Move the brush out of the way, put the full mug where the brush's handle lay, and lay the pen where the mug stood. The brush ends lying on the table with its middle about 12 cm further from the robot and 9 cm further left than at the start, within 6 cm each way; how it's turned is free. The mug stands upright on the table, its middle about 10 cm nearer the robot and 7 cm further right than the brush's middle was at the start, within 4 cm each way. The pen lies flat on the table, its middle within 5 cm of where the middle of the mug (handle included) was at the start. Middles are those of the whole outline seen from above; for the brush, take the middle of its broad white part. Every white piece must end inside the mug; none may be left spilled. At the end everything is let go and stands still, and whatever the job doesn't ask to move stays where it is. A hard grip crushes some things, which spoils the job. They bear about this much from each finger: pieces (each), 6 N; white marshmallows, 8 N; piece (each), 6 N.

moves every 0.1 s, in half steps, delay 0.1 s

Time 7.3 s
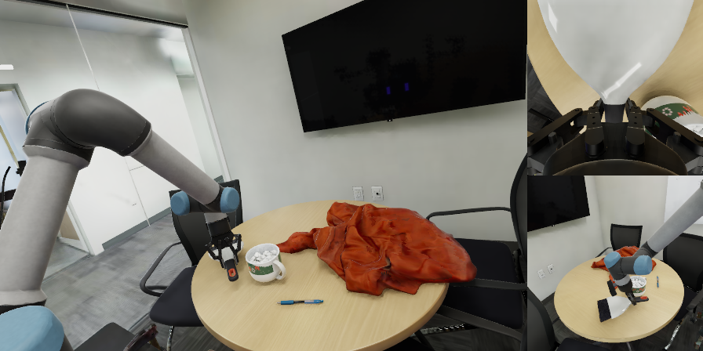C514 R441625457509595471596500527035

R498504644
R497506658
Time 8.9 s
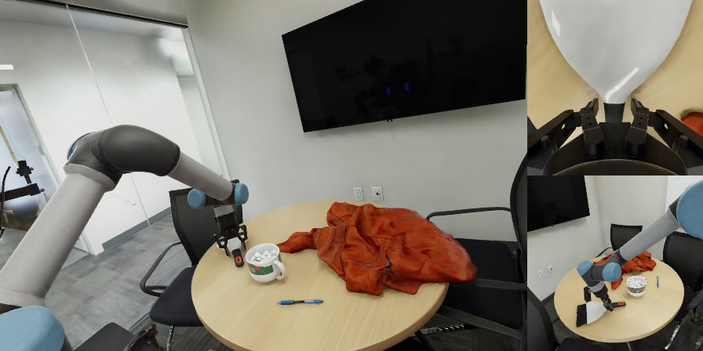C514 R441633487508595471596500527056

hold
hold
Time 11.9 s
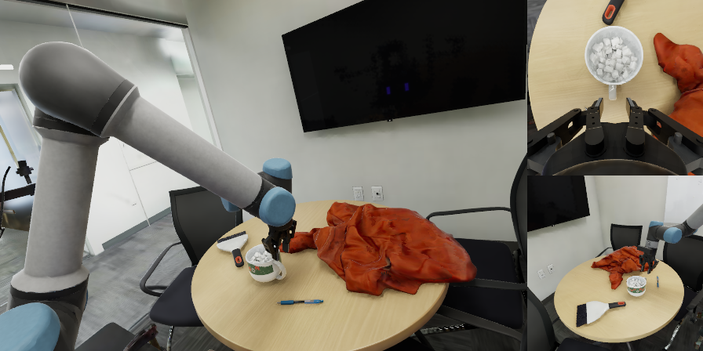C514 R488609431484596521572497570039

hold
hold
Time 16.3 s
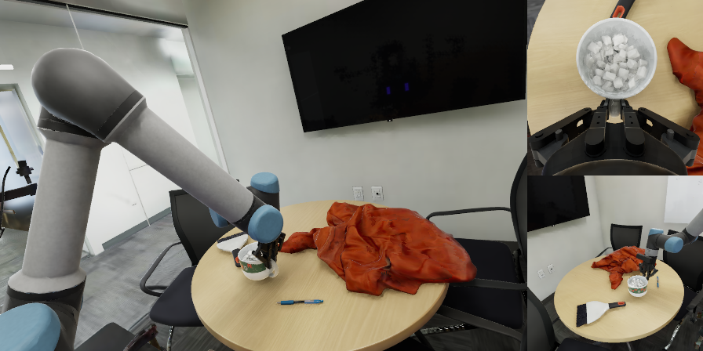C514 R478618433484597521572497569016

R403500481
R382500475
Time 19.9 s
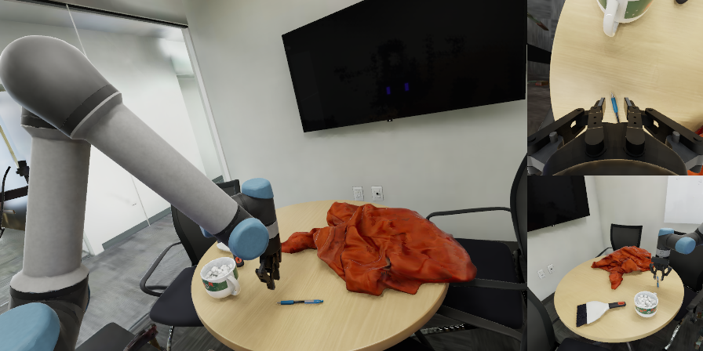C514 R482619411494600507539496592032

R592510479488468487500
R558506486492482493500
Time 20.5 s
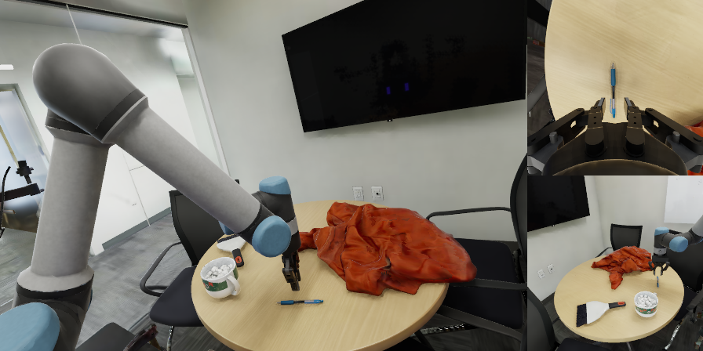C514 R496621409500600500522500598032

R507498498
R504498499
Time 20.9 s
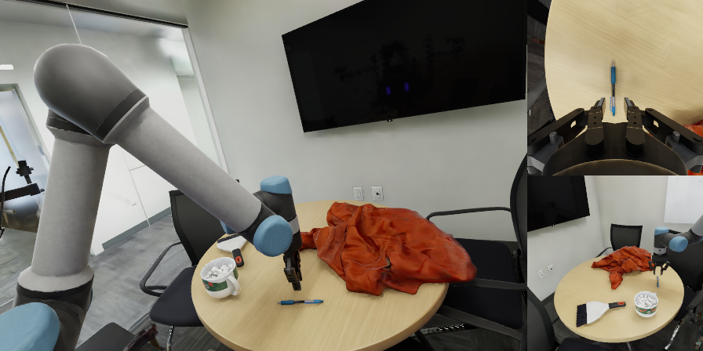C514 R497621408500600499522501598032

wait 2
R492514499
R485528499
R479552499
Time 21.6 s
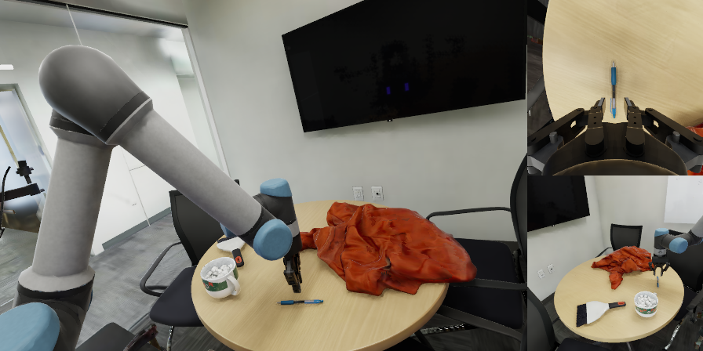C514 R496624408500600499522500598032

R481574500
R487560502
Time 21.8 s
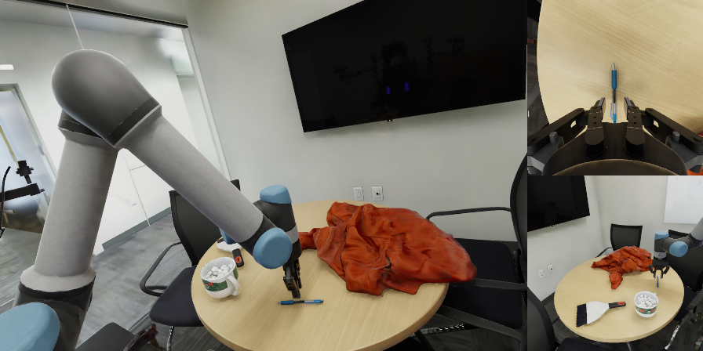C514 R494629408500600499522500598032

R489546500
R493532502
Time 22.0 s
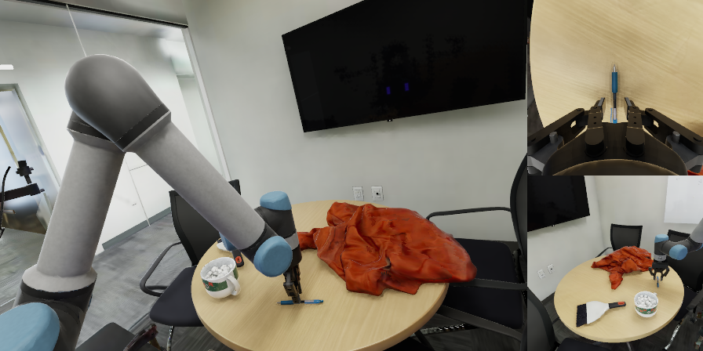C514 R494633408500600499522500598032

R493520502
R495512502502498501468
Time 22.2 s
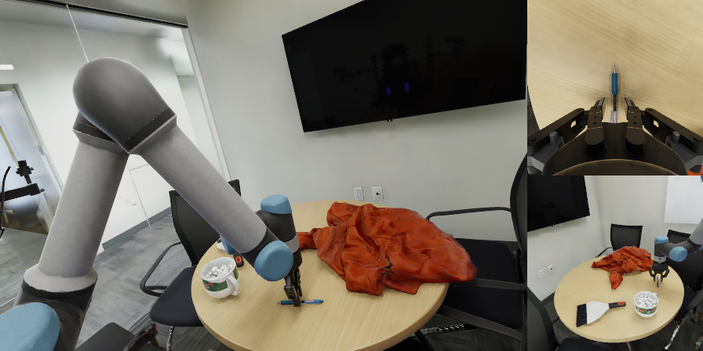C514 R494634408500600499522500598032

R495508502502498501468
R496504501500498500468
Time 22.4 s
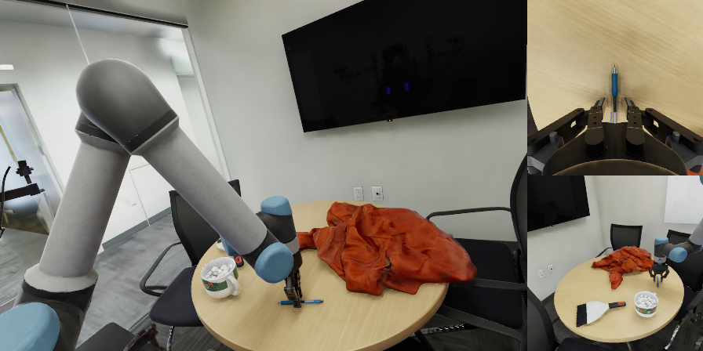C514 R494635408500600500522500598032

R496504501
R496502499500500500482
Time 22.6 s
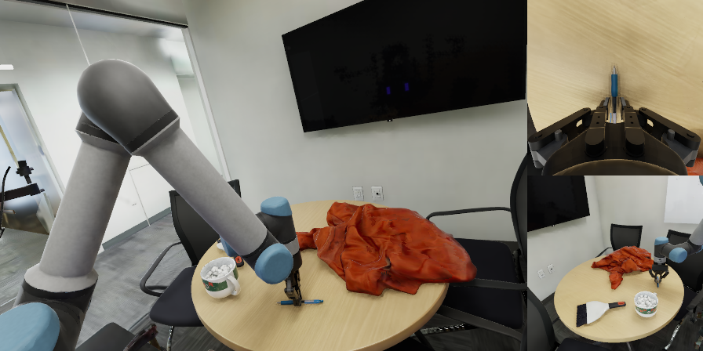C514 R494635408500600500521500598014

R496496499500500500490
R496496499500500500490
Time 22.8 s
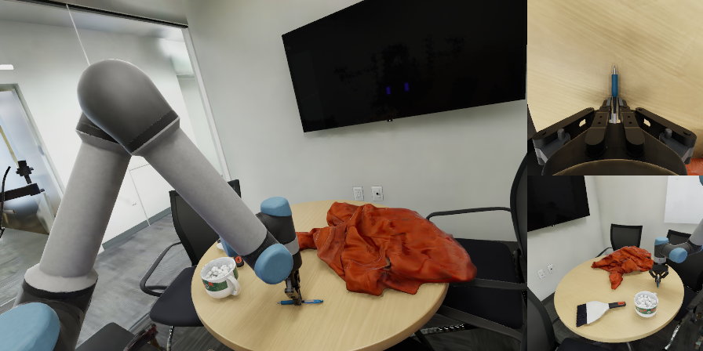C514 R494635408500600500521500598010

R496496499499500502490
R496486499
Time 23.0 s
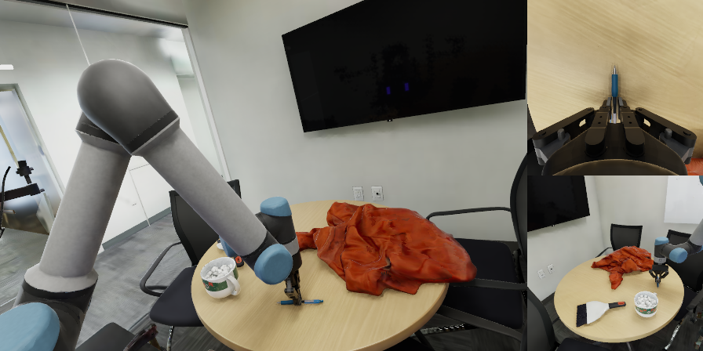C514 R493635408500600500521500598010

R496474499
R494454506
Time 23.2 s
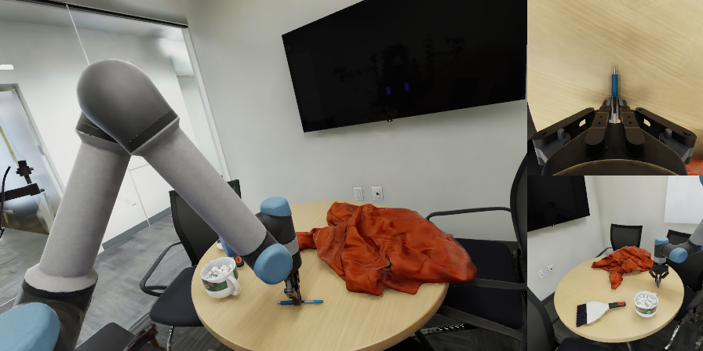C514 R493635408500600500521500598010

R493434513
R489438526
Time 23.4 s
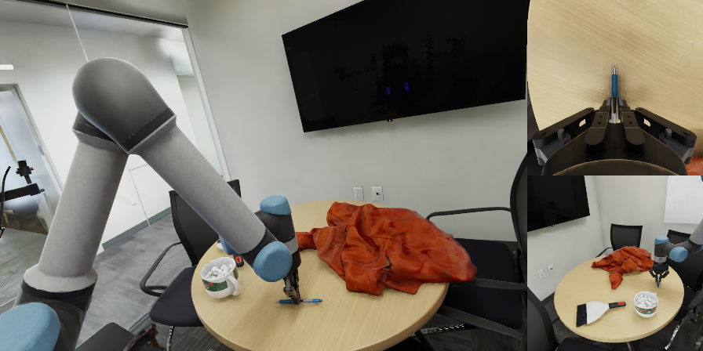C514 R493633408499600500521501598010

R485448535
R489464530
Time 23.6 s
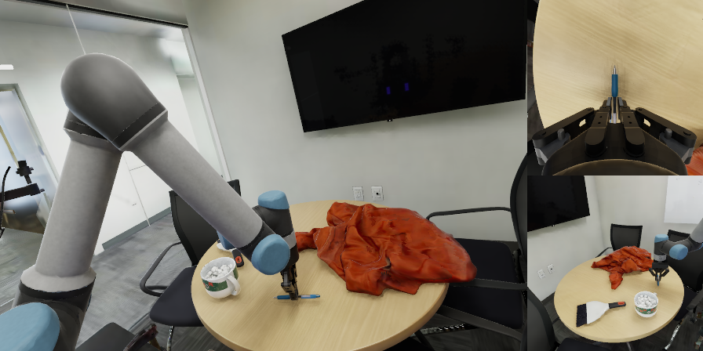C514 R491629410499600499521501598010

R494476523
R499482515
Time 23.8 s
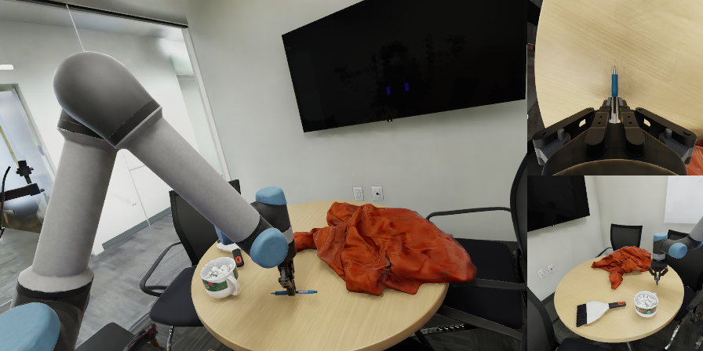C514 R491628411499600499521501598010

R503486510
R504488508
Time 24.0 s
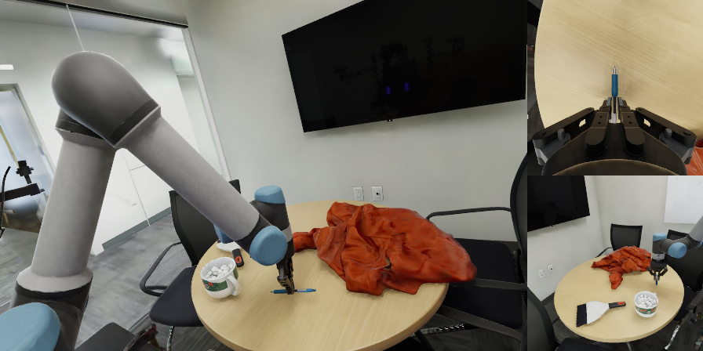C514 R490627412499600499521501598010

R504490506
R503492503
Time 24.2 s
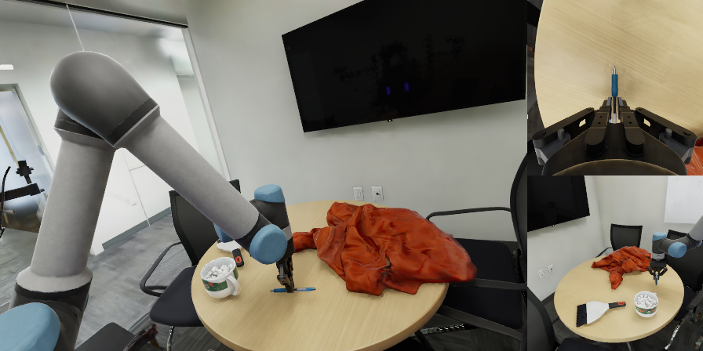C514 R490626412499600500521501598010

R502496501
hold
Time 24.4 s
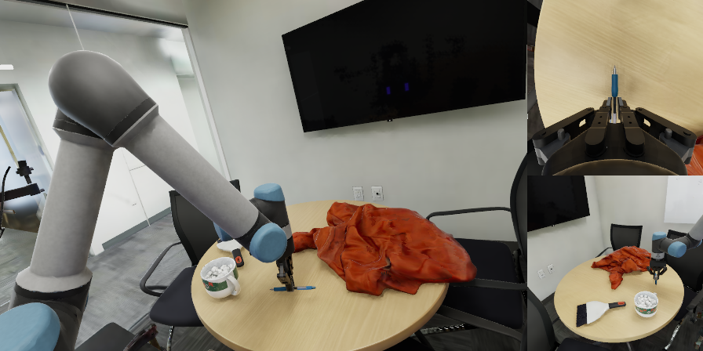C514 R491626413499600500521500598010

hold
hold
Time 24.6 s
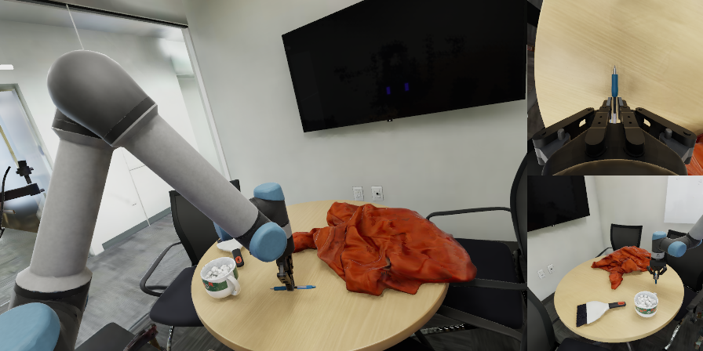C514 R491626413500600500521500598010

hold
R491502514
R483502530
R467502563
R453504592
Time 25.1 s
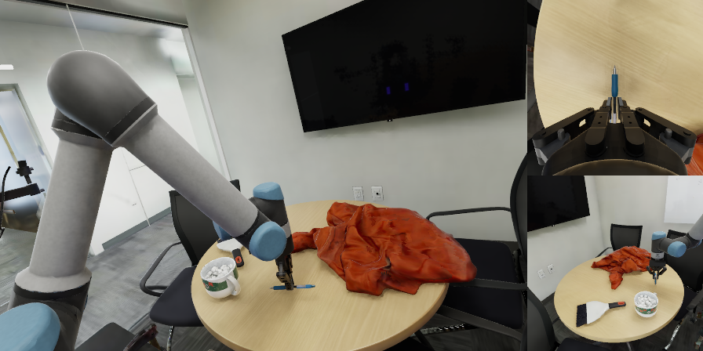C514 R490625415500600500521500598010

R437504618
R426506637
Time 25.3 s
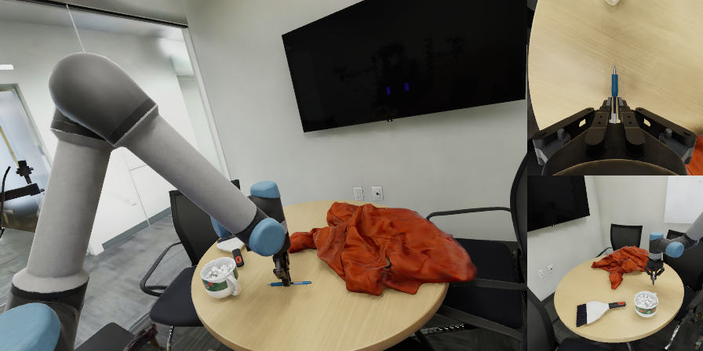C514 R488625419500600500521500598010

R423508640
R424510638
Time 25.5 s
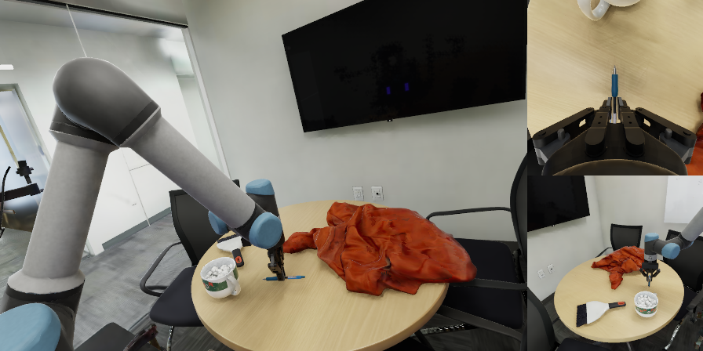C514 R484625427500600500521500598010

R432524620
R441536602
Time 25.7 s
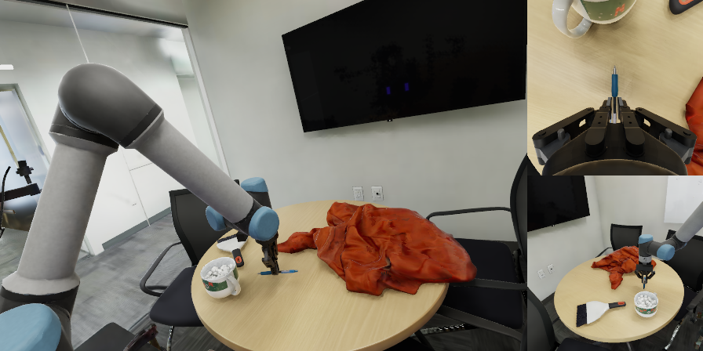C514 R478625438500600500521500598010

R458548572
R471554547
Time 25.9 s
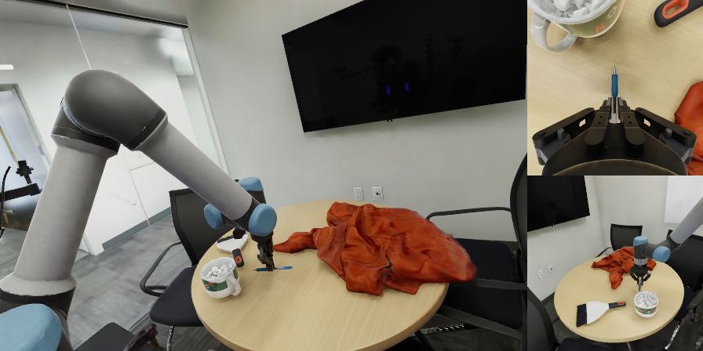C514 R476627442500600500521500598010

R482550528
R489544513
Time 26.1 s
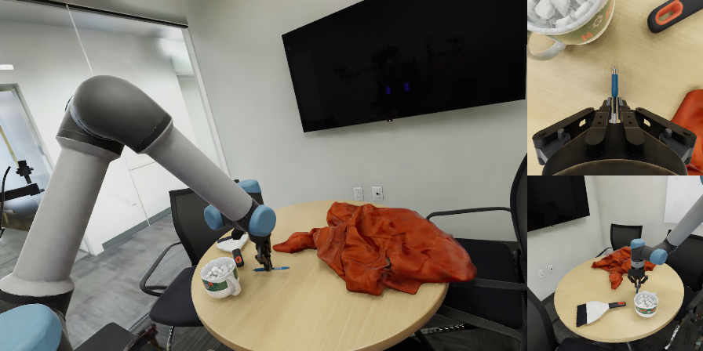C514 R474629446500600500521500598010

R494532506
R497522503
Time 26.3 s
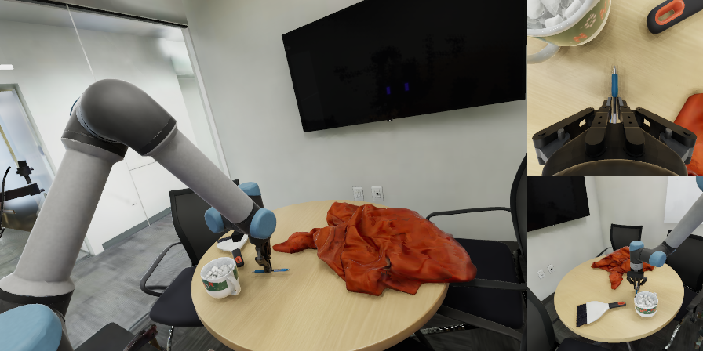C514 R473632447500600500521500598010

R497516501500500500519
R497512501500500500519
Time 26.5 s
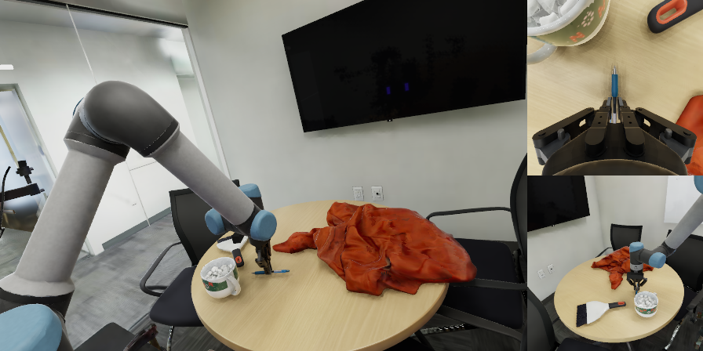C514 R473633447500600500521500598010

R497510501500500500519
R498508499500500500519
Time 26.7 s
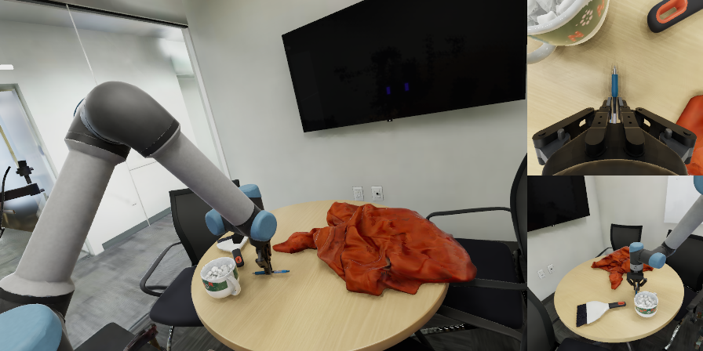C514 R473633447500600500521500598014

R496508499500500500510
R496506499
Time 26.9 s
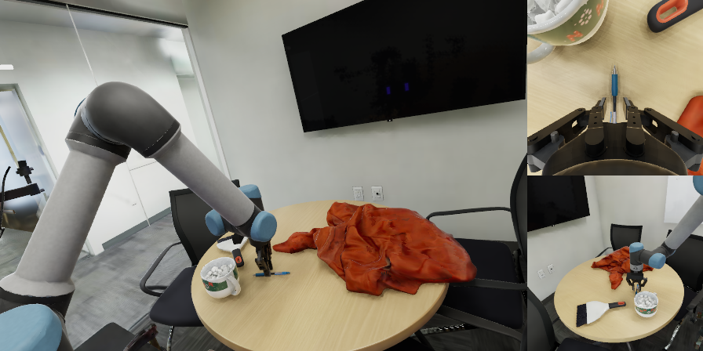C514 R473634447500600500521500598029

R496504499
hold
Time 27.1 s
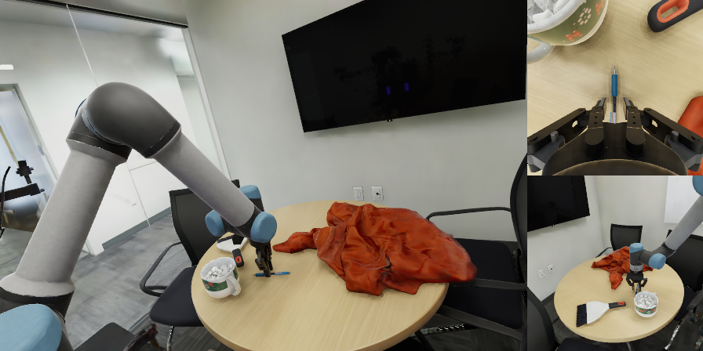C514 R473634447500600500521500598029

hold
hold
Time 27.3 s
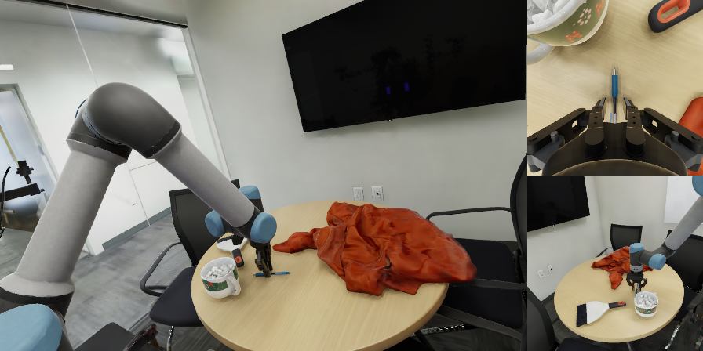C514 R473634447500600500521500598029

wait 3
R502478501
R502458501
R502414501
R502374501
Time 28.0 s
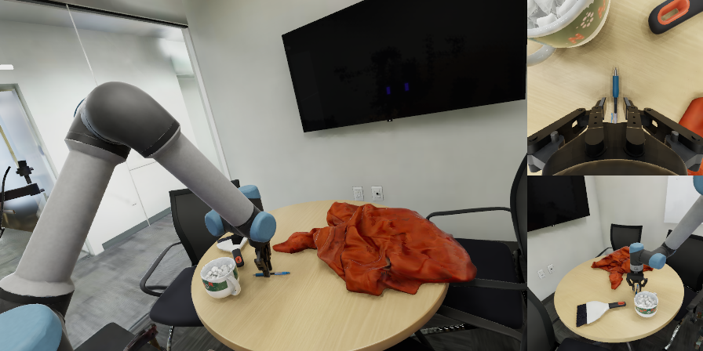C514 R473633447500600500521500598029

R504344501500500500540
R504324501500500500540
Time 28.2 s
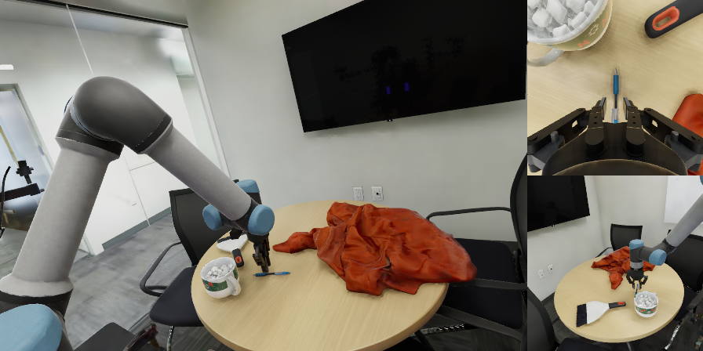C514 R472625447500600500521500598029

R504338501500500500540
R504358501501500498540
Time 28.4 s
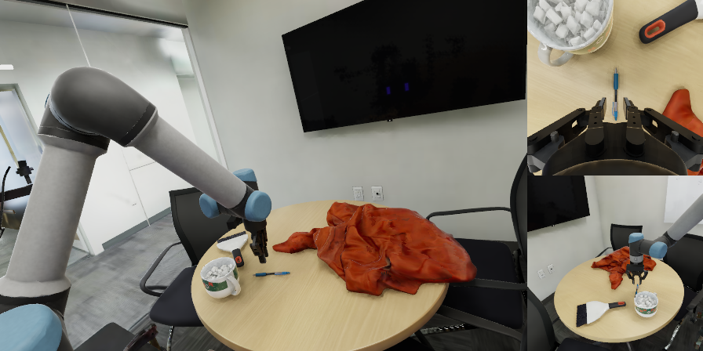C514 R472617447499600499521501598036

R504398501501500498540
R504432501501500498528
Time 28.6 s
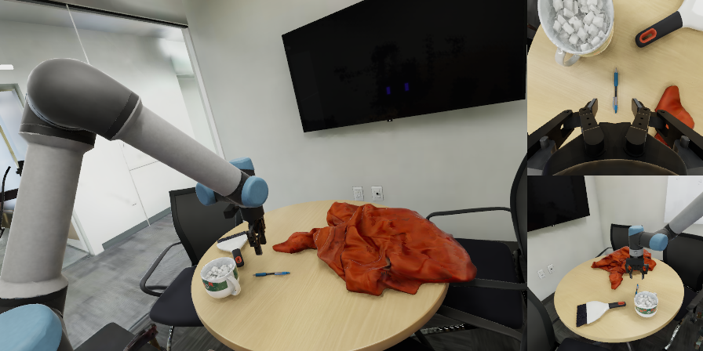C514 R472609446499600499521501598063

R505458504501500498516
R505474504501500498516
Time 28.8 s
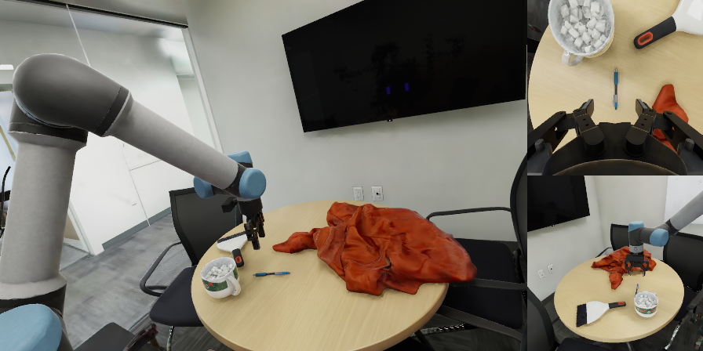C514 R472604446499600499521501598082

R505484504
R505488504
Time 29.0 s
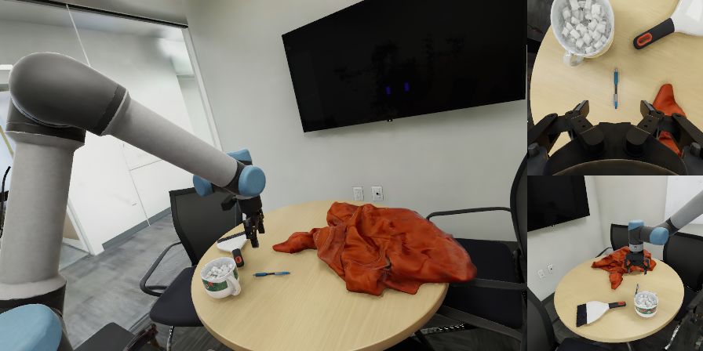C514 R472603446499600499521501598085

R504490501
R504492501
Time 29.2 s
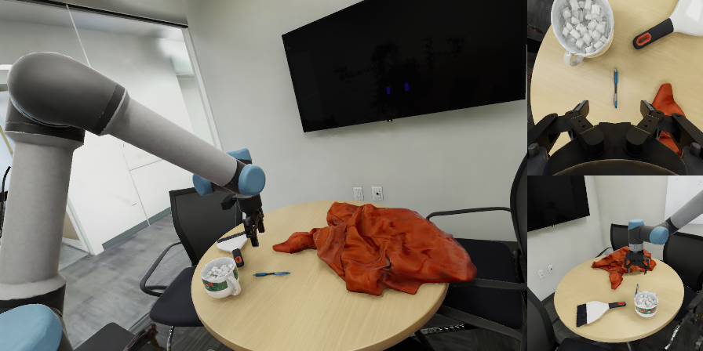C514 R473602447500600499521501598085

R502496501
hold
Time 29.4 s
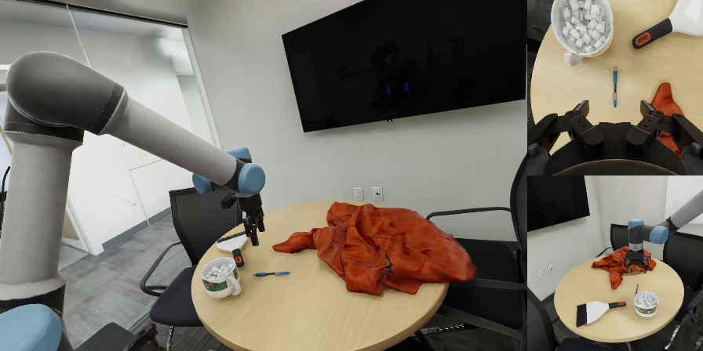C514 R473602447500600500521500598085

hold
hold
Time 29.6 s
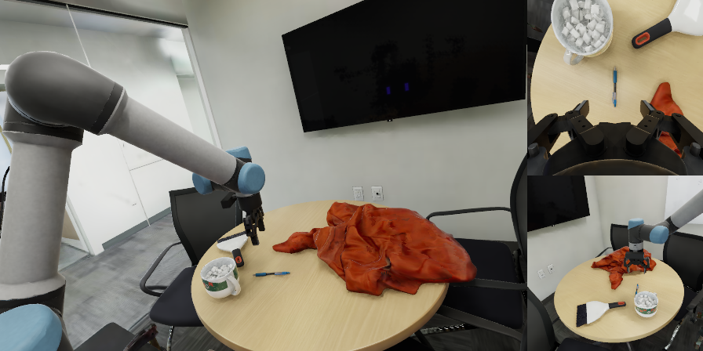C514 R473601447500600500521500598085

hold
hold
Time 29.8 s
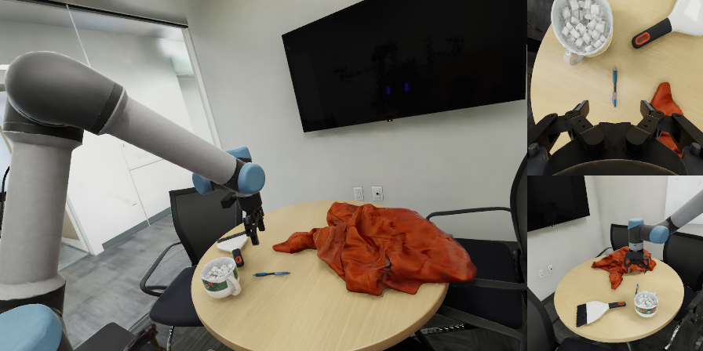C514 R473601447500600500521500598085

hold
hold
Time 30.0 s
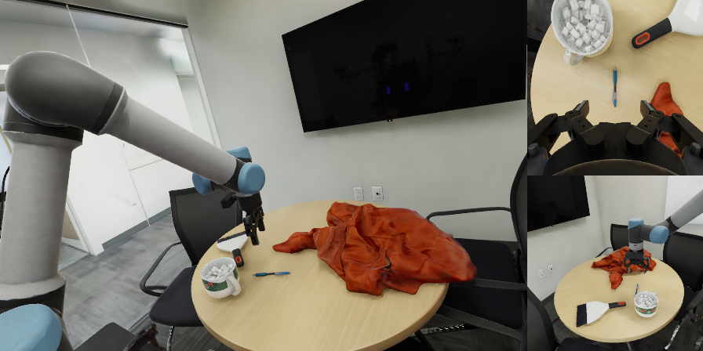C514 R473601447500600500521500598085

hold
hold
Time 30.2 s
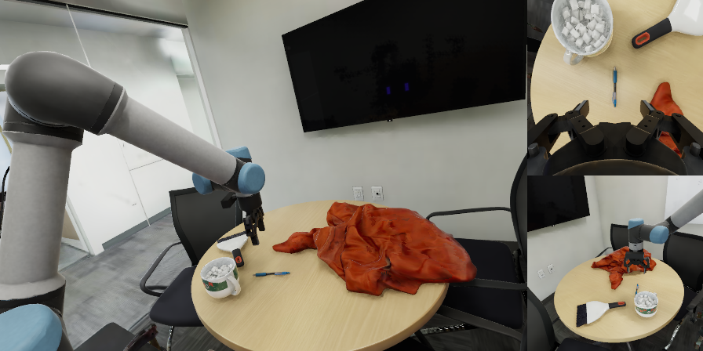C514 R473601447500600500521500598085

hold
hold
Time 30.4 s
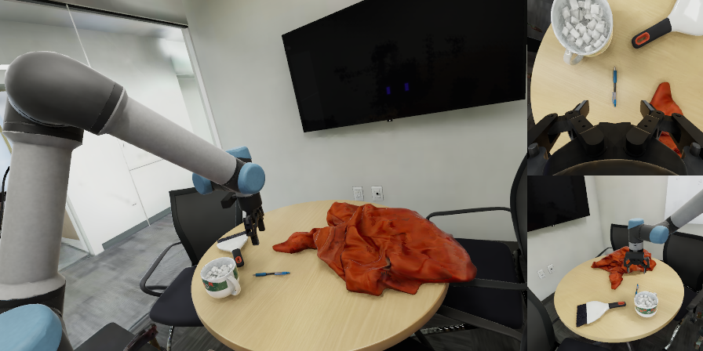C514 R473601447500600500521500598085

hold
hold
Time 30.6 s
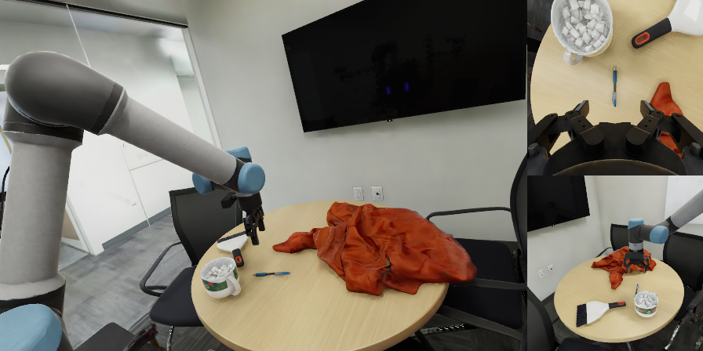C514 R473601447500600500521500598085

done
